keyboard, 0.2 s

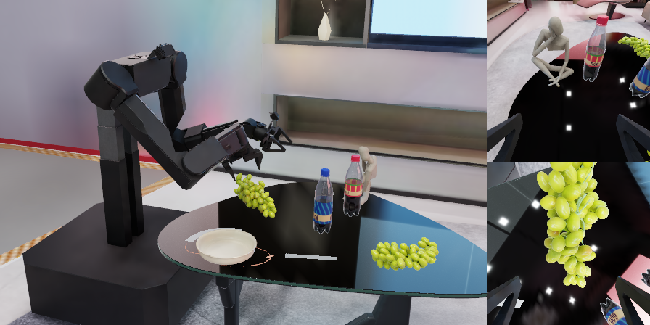R 10 741 1919, 27 95 18, 90 -31 31, 99. L 167 680 2053, 88 36 -31, -33 -1 -94, 99. Camera 893, 0 34 94, 100 0 0

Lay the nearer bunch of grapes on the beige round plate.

R> d5 f21 w2 k1 l1 x1
